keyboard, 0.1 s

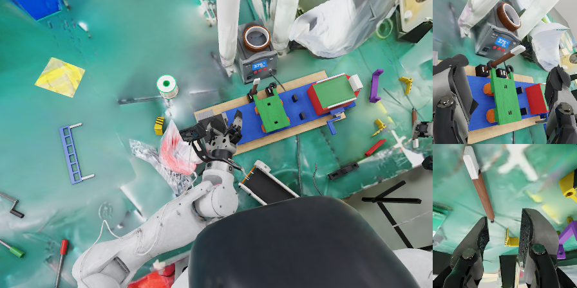R 671 963 261, 1 97 26, -98 -4 18, 31. L 34 821 262, 15 21 97, 69 -72 5, 70. Camera 1044, 0 98 22, 100 0 0

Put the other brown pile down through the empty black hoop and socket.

R> d4 s1
